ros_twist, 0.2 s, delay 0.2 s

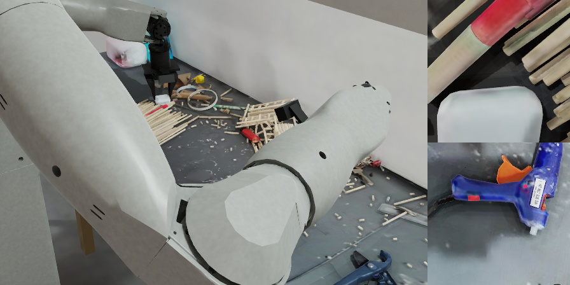R 476 -284 159, -9 57 -82, 99 16 0, 46. L 607 414 24, 0 0 -100, -94 35 0, 45. Camera -136 -877 703, 51 70 -49, 81 -59 0

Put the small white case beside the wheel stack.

right_twist: {linear: {x: 0.000, y: 0.000, z: 0.000}, angular: {x: 0.00, y: 0.00, z: 0.00}}
right_gripper: {position: 0.046}
left_twist: {linear: {x: 0.001, y: 0.003, z: 0.006}, angular: {x: 0.00, y: -0.02, z: 0.00}}
left_gripper: {position: 0.038}
